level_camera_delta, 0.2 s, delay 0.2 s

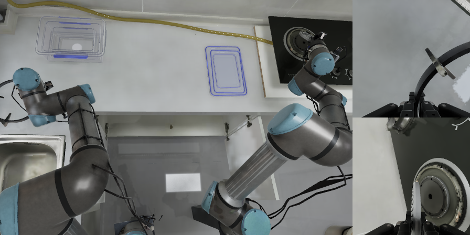R 770 915 708, 36 54 76, -23 84 -49, 15. L -460 1065 435, -26 94 24, -84 -11 -53, 8. Camera 1151, 13 94 31, 99 -13 0

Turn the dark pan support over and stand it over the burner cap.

R508512509501500499485 L512479500500500500492
